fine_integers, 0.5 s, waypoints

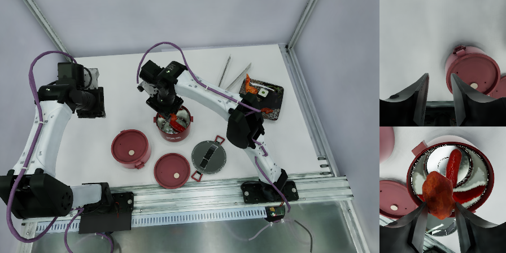R 291 50 144, 15 21 -97, 77 -63 -2, 41. L 284 301 200, 48 -1 -88, -2 -100 0, 34. Camera -151 -8 888, 46 -2 -89, -7 -100 -2
29068,4995,14409,-27034,-12791,-3426,4068,28364,30067,19953,30376,-345,7725,3394

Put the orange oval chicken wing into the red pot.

30183,4716,8590,-27197,-12425,-4041,1802,28364,30068,19955,30375,-347,7722,3374
